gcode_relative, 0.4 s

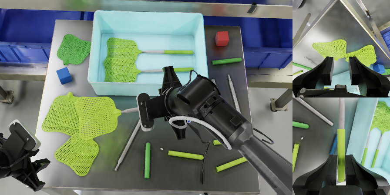R 313 -55 150, 34 16 -93, 91 21 36, 12. L 190 248 81, 34 -32 -89, 69 72 0, 28. Camera 16 9 842, 41 -2 -91, 2 -100 3

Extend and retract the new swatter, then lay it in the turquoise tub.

T1 G91 G1 X48.6 Y-11.4 Z4.3 A1.1 B-2.1 C-1.6 S0.0
T2 G91 G1 X0.0 Y0.0 Z0.0 A0.0 B0.0 C0.0 S27.2
